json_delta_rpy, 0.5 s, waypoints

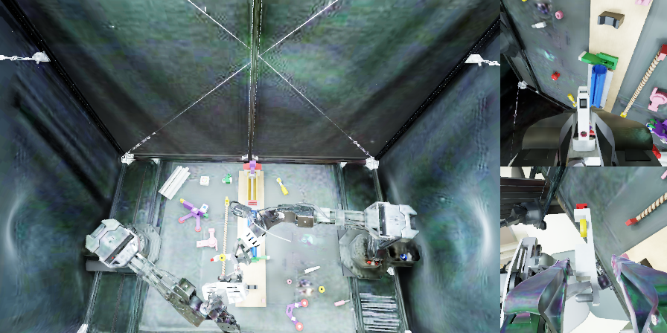R -44 38 259, -43 63 -65, 50 -44 -75, 42. L -112 36 222, 51 -43 -75, -1 87 -50, 12. Camera -208 17 1216, 45 -1 -89, 2 -100 2

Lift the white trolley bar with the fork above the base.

{"right": {"position": {"x": -10.9, "y": 9.7, "z": -8.8}, "rotation": {"roll": 0.2, "pitch": 0.1, "yaw": 0.6}, "grip": 0.70}, "left": {"position": {"x": 0.1, "y": 0.0, "z": 0.0}, "rotation": {"roll": 0.0, "pitch": -0.1, "yaw": 0.0}, "grip": 0.00}}
